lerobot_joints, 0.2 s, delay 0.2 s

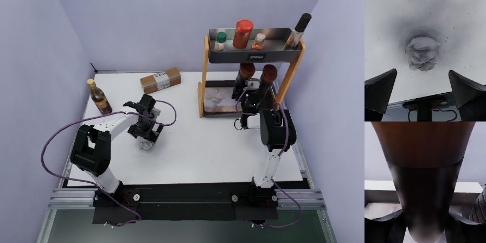R joints 0 117 53 63 -1 0, 546 -294 118, 100 3 1, 3 -100 0, 54. L joints -23 96 65 -51 1 1, 267 196 57, 14 -6 -99, -38 -92 0, 95. Camera -161 19 949, 51 0 -86, 0 -100 0
{"right_j1.pos": 0.4, "right_j2.pos": 117.3, "right_j3.pos": 53.0, "right_j4.pos": 63.2, "right_j5.pos": -1.2, "right_j6.pos": 0.4, "right_grip.pos": 57, "left_j1.pos": -23.2, "left_j2.pos": 96.4, "left_j3.pos": 65.3, "left_j4.pos": -51.3, "left_j5.pos": 1.2, "left_j6.pos": 1.1, "left_grip.pos": 99}

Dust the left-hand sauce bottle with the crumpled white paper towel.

{"right_j1.pos": 0.9, "right_j2.pos": 120.1, "right_j3.pos": 53.9, "right_j4.pos": 63.1, "right_j5.pos": -0.2, "right_j6.pos": 0.6, "right_grip.pos": 16, "left_j1.pos": -23.2, "left_j2.pos": 96.4, "left_j3.pos": 65.3, "left_j4.pos": -51.3, "left_j5.pos": 1.1, "left_j6.pos": 1.0, "left_grip.pos": 100}
